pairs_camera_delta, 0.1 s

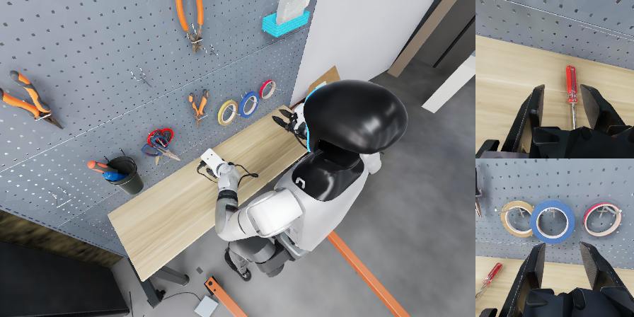R 159 -175 853, -74 -55 39, 67 -62 41, 42. L -106 25 874, -48 -15 86, 67 -70 25, 42. Camera 835, 0 -55 -83

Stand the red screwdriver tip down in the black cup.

R: position x=+0 y=+0 z=+0 rotation rx=+0.0 ry=+0.0 rz=+0.0 grip=+1 | L: position x=+16 y=+5 z=+17 rotation rx=-6.5 ry=+4.0 rz=-0.9 grip=+1
